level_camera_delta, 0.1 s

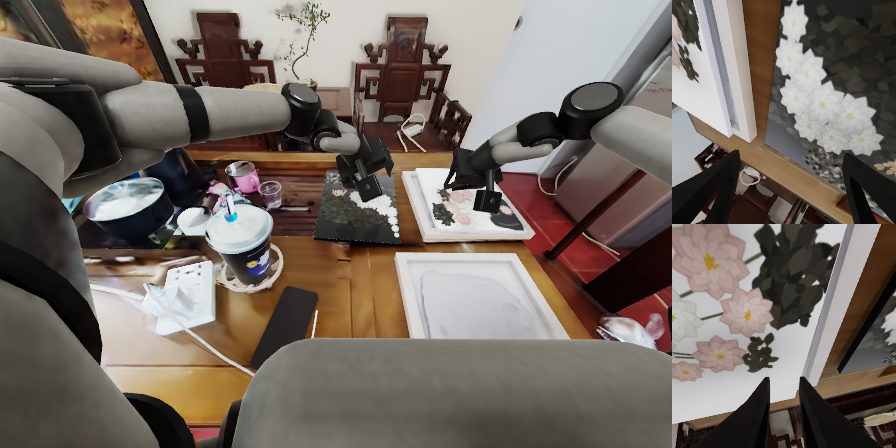R 281 347 466, -22 90 38, -97 -22 -4, 19. L 91 333 471, 47 83 29, -87 50 -4, 70. Base. Camera 432, 0 72 69, 100 0 0

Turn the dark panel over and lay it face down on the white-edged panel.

R453505494498503500489 L450507493492496491512 B500500500
